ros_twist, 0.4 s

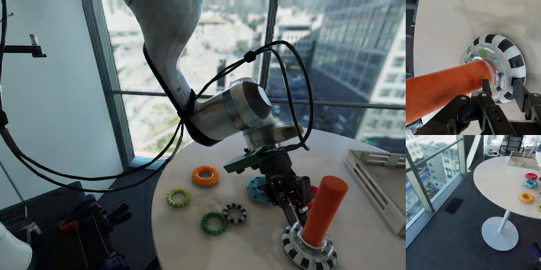R 562 -320 50, -11 -67 -73, 12 72 -68, 33. Camera 203 -437 432, 54 70 -47, 79 -61 0

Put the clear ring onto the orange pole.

twist: {linear: {x: -0.001, y: 0.000, z: 0.000}, angular: {x: 0.00, y: 0.00, z: 0.00}}
gripper: {position: 0.032}
